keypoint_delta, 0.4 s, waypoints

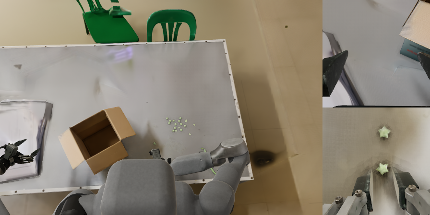R -13 1438 277, -8 94 33, 97 0 24, 27. L -617 1179 305, 38 59 71, 87 3 -49, 88. Camera 1453, 1 92 39, 100 -1 0

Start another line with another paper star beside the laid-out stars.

R511473549503502499514504485
